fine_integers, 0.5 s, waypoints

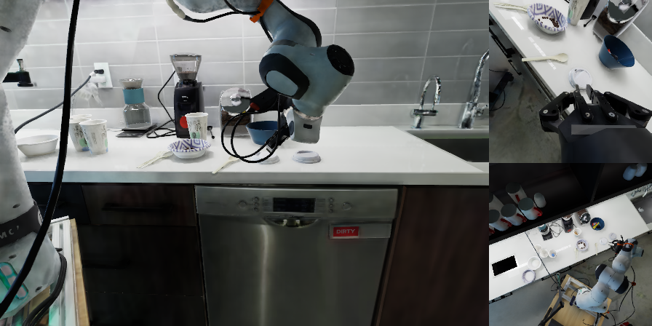R 628 35 63, 11 71 -69, 93 17 33, 24. Camera 141 -564 297, 51 79 -34, 84 -55 -3
62812,3543,6347,-15258,-21066,-9892,2417

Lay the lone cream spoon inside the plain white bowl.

62080,3759,6645,-21427,-11646,-6331,2402
